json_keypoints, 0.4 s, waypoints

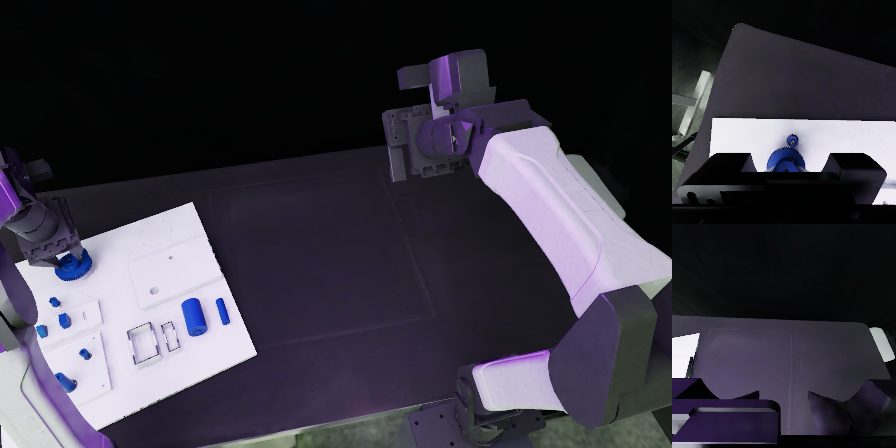R 336 -249 222, 74 1 -67, 0 -100 -1, 73. L 435 364 48, 40 10 -91, 24 -97 0, 30. Camera -131 8 719, 61 -16 -78, -25 -97 0
{"right": {"points": [247.1, -249.5, 303.2, 335.8, -202.0, 222.9, 336.0, -295.1, 222.0]}, "left": {"points": [387.0, 351.8, 157.1, 441.1, 339.7, 47.7, 429.1, 387.9, 47.8]}}

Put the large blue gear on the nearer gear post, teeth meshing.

{"right": {"points": [247.2, -249.5, 303.2, 335.8, -201.9, 222.8, 336.0, -295.1, 221.9]}, "left": {"points": [387.3, 351.2, 145.2, 439.5, 345.1, 35.6, 430.3, 382.2, 35.8]}}
